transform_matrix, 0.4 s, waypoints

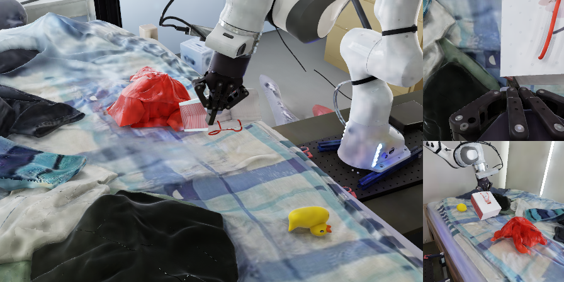R 560 119 185, 29 -6 -96, -95 8 -29, 1. Camera 921 942 735, -33 -76 -56, -92 40 1
matrix: -0.096 -0.952 0.290 0.560 -0.995 0.083 -0.056 0.119 0.029 -0.294 -0.955 0.185; gripper: 0.001

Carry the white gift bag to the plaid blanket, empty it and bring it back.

matrix: -0.141 -0.952 0.271 0.569 -0.874 0.249 0.418 0.054 -0.465 -0.178 -0.867 0.198; gripper: 0.000
